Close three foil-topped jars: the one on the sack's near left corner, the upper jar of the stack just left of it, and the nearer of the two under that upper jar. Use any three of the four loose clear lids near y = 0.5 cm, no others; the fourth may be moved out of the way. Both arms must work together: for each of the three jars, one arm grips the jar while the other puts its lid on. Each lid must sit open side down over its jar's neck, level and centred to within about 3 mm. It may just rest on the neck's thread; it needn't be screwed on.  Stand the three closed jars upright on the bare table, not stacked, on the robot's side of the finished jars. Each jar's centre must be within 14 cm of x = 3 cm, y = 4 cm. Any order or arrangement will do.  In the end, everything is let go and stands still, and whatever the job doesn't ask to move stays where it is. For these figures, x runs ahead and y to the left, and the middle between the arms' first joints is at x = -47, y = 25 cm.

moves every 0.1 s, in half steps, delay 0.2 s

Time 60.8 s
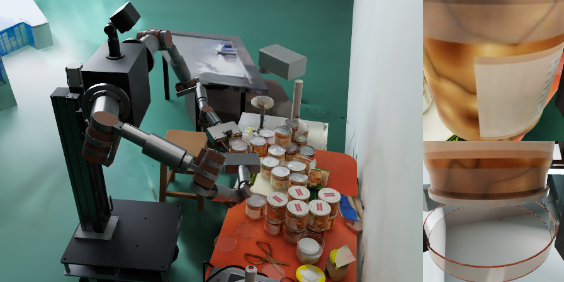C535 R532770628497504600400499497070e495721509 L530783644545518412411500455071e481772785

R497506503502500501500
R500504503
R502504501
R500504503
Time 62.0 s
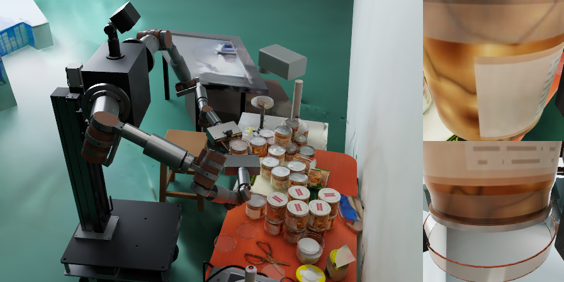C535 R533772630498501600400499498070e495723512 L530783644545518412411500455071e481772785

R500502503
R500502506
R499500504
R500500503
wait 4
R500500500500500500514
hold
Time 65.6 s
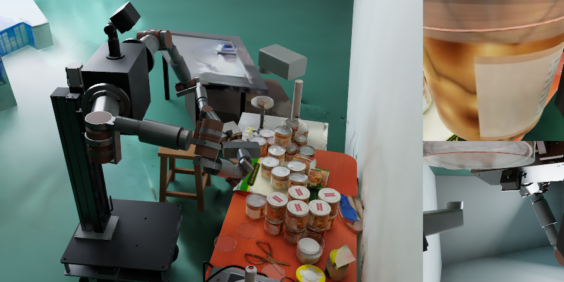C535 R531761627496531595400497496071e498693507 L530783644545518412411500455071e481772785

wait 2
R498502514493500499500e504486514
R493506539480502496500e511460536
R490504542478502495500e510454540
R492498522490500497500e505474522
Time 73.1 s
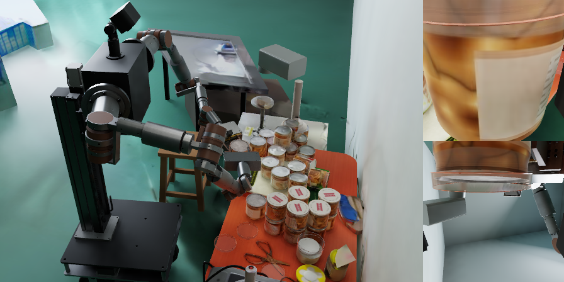C535 R531767625497521598400498497072e499696512 L530783645545518413411499454071e481772785

R487490521474500496500e496418547
R493494508489500498500e497464521
R499496502
hold
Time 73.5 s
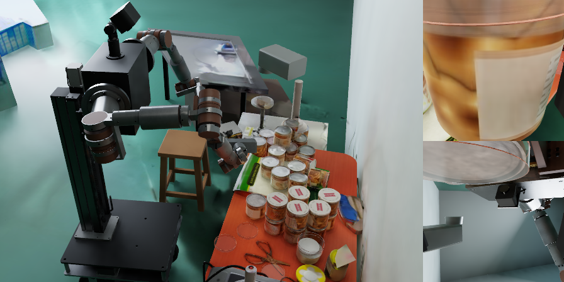C535 R528764634498542591400499498072e500677524 L530783645545518413411499454071e481772785

hold
hold
R500502500501500498483
R500506500500500500483
R500508500500500500477
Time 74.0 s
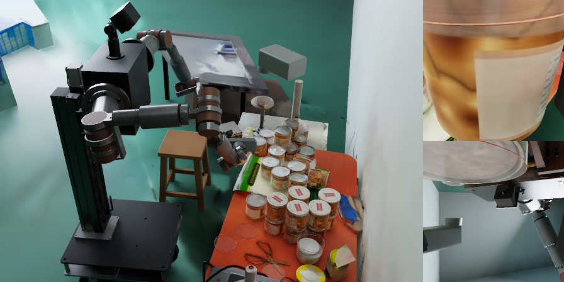C535 R528764634498542591400499498066e500676524 L530783645545518413411499454071e481772785

R499506502501500498481
R499508502500500500476
R500508500500500500480
R500508500500500500480
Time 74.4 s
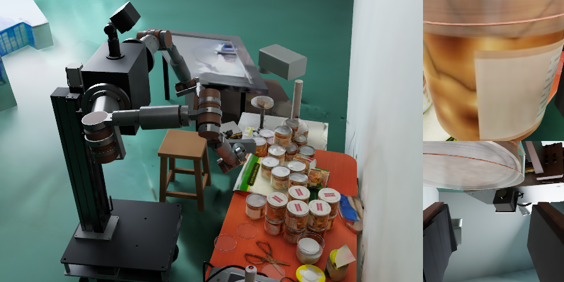C535 R528765633498542591400499498033e501677524 L530783645545518413411499454071e481772785

R500508500500500500485
R502516501
R500524500
R499520502
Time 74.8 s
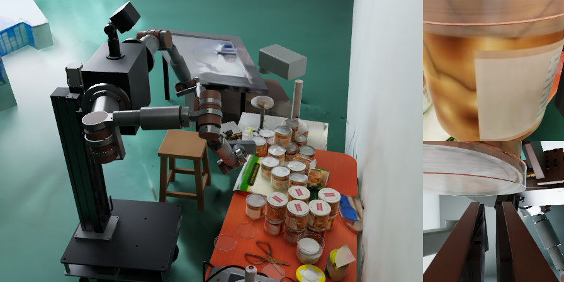C535 R528767633498542591400499498005e501678524 L530783645545518413411499454071e481772785

R511510496
R522506490
R526504488
R525502492
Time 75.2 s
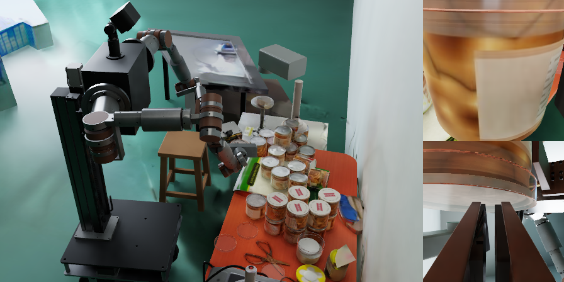C535 R530770633498542591400499499004e502681525 L530783645545518413411500454071e481772785

R525502498
R526502504
R525502508
R522502511
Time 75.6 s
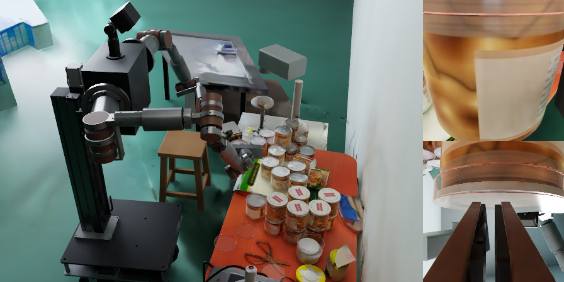C535 R536770631498542591400499499004e502682527 L530783645545518413411500454071e481772785

R513502509
R511500509
R511500512
R512502513
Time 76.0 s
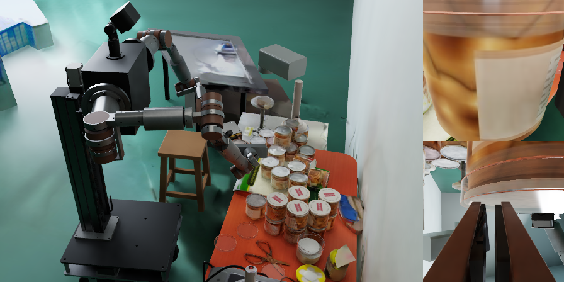C535 R540770633498542591400499499004e503683531 L530783645545518413411500454071e481772785

R509492511
R506480505
R504474501500500500540
R502474501500500500540
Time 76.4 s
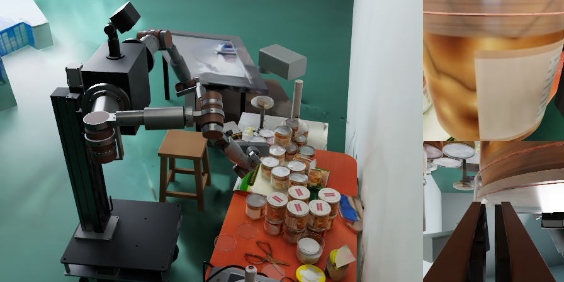C535 R542769635498542591400499499004e503683534 L530783645545518413411500454071e481772785

R500472500501500498540
R501476498501500498528
R503486500500500500513
R502496501
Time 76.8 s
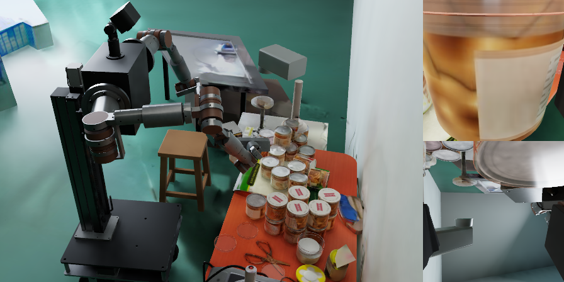C535 R542764636498542591400499498064e502679534 L530783645545518413411500454071e481772785

hold
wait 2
R499492480503498500500e499498483
R497476445509498502500e494490455
R498474438509500502500e492488451
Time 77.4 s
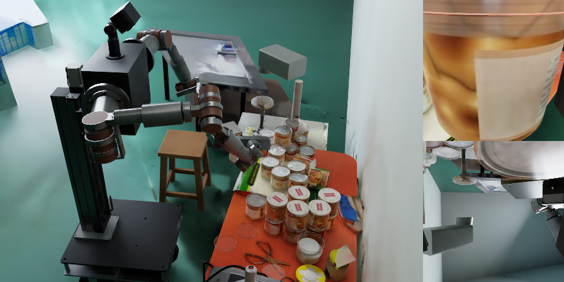C535 R541762636497542591400498498071e502677533 L530783645545518413411500454071e481772785

R499488467e495494475
R501498493
hold
hold
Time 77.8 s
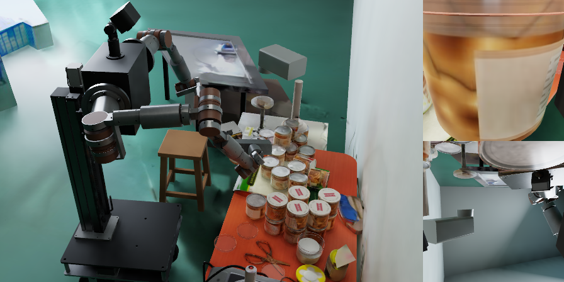C535 R542759626497538592400497498071e501677526 L530783645545518413411500454071e481772785

hold
R498508496504498501500e503516497
R493532486516496503500e509560484
R484564470527498502500e509608465
R478586449533502502500e501636456
R474594435533504502500e489642454
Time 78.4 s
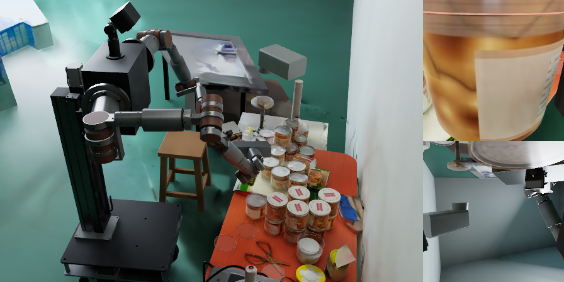C535 R540762625494529595400498494071e502685524 L530783645545518413411500454071e481772785

R473582437527506499500e481620460
R479560453516506500500e482578472
R490528481506502502500e491532489
R500504497
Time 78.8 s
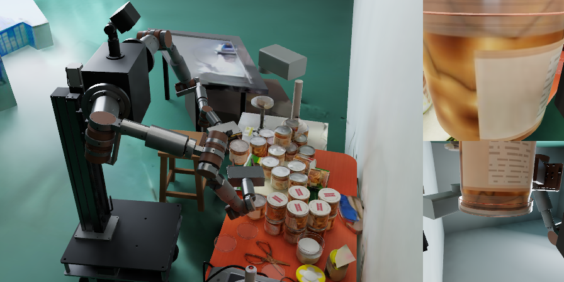C535 R535779613497508600400499497071e500709516 L530783645545518413411500454071e481772785

hold
hold
hold
R497500500502502504500e500502497
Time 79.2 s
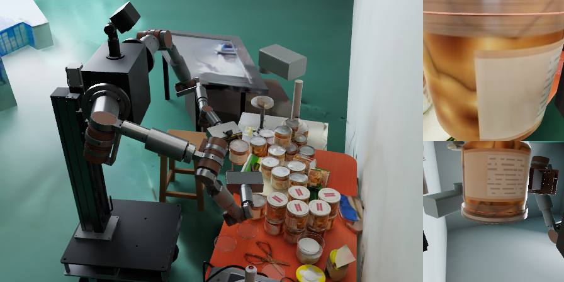C535 R534781611498507600400499498071e499713514 L530783645545518413411500454071e481772785

R492502503507504514500e497512495
R486502507513508527500e492526493
R481504507519512543500e488540490
R475504508525512553500e482550487
R477504502533516563500e475562486
